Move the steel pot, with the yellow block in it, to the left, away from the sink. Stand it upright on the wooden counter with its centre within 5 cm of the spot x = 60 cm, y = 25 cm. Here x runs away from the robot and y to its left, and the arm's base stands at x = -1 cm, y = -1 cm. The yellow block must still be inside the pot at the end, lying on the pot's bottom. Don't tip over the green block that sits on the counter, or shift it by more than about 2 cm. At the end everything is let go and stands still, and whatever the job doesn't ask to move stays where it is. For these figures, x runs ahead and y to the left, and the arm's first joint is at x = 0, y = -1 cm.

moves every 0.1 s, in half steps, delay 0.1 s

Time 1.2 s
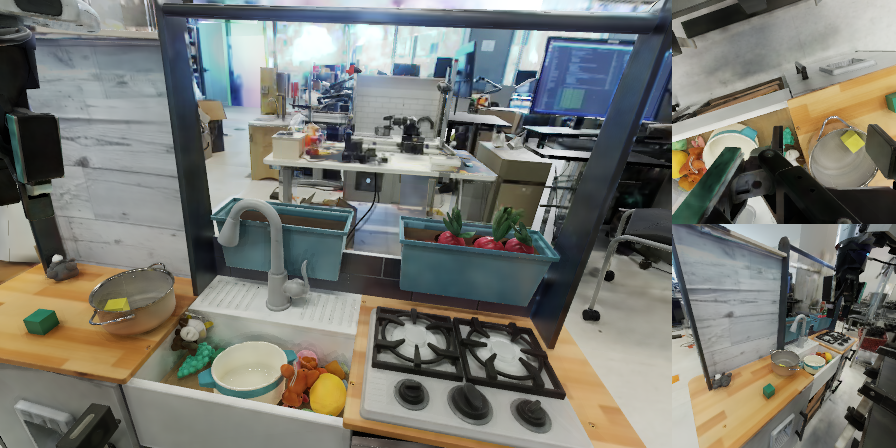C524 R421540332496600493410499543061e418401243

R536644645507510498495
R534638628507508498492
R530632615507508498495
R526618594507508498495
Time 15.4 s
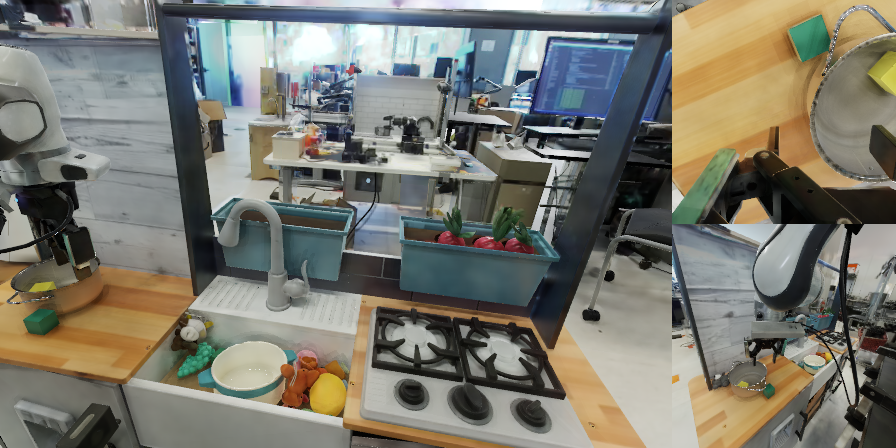C524 R388583372497600503414496551073e404442283

R494436427496500499510
R496458431
R498478448
R500490464
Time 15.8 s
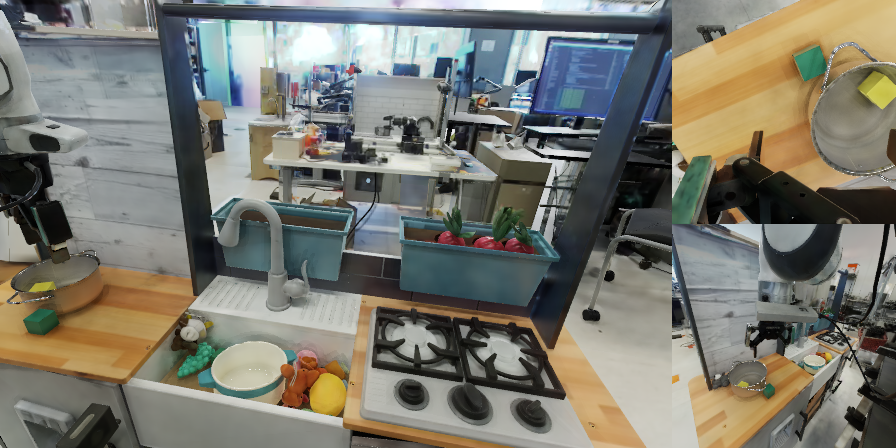C524 R386573364498600502414497551088e405431277

R503496480
R504498488
R502498494
hold
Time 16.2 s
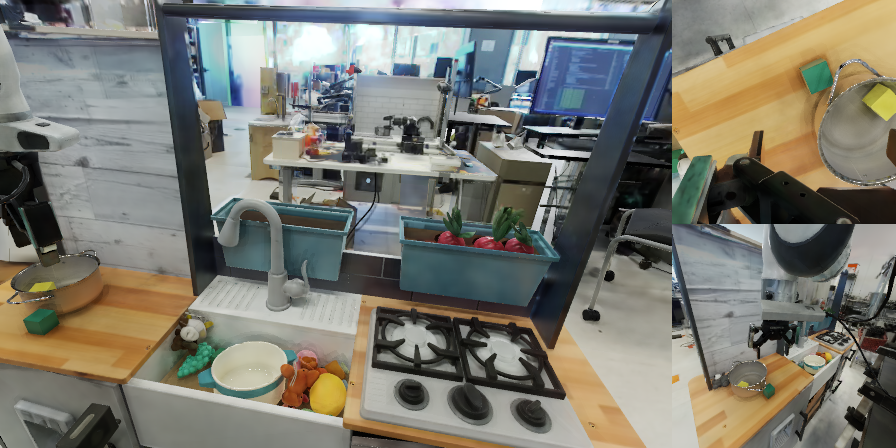C524 R386572361498600501414498551088e404428276

hold
hold
hold
hold
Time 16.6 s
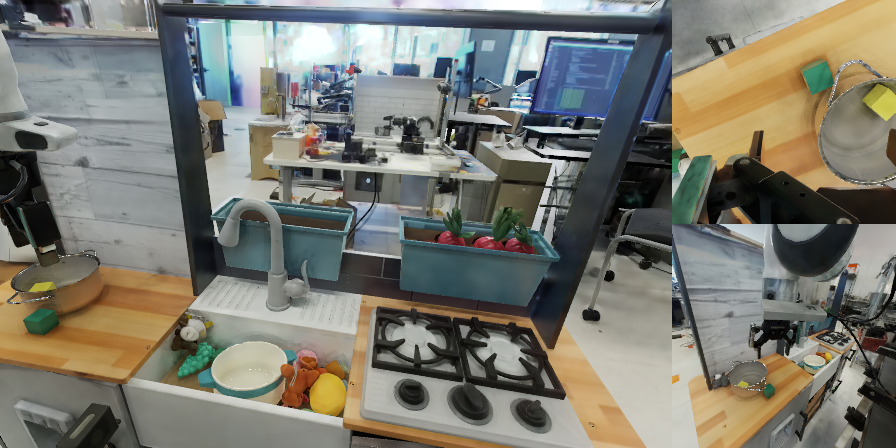C524 R386572360498600501414497551088e405428276

hold
hold
hold
hold
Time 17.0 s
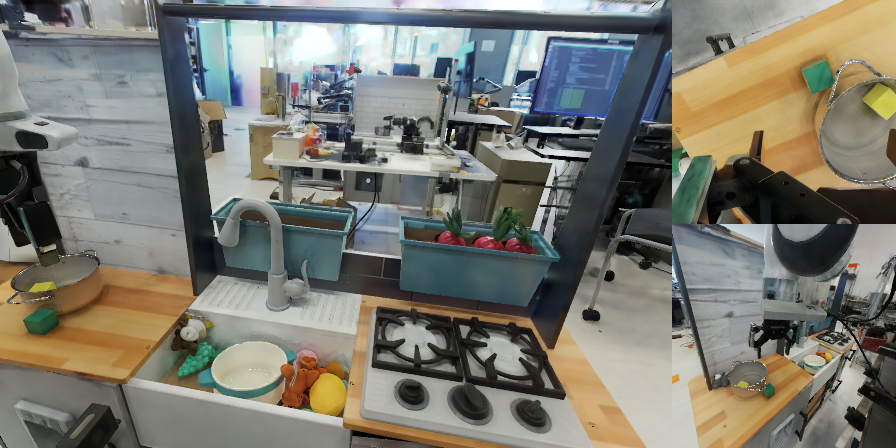C524 R386572361498600501414497551088e405428276

hold
hold
hold
hold
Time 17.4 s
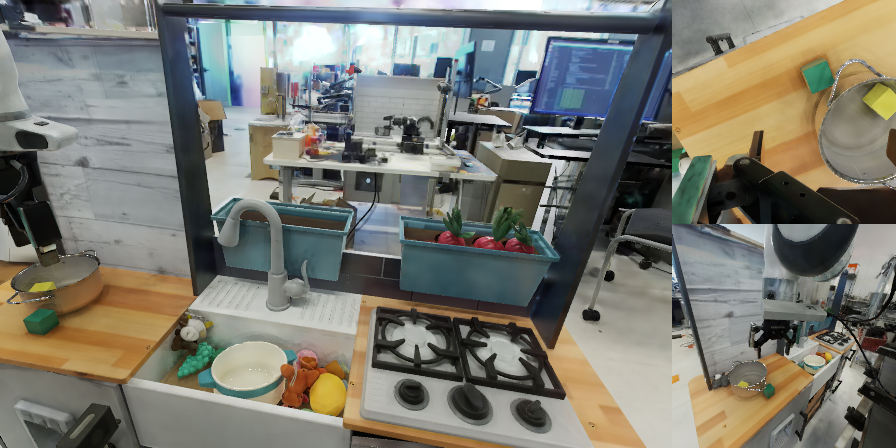C524 R386572361498600501414497551088e405428276

hold
hold
hold
hold
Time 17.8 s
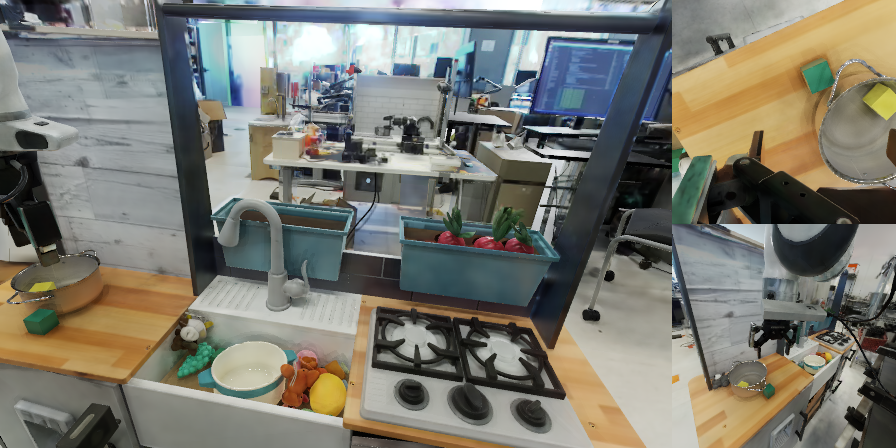C524 R386572361498600501414497551088e405428276

done
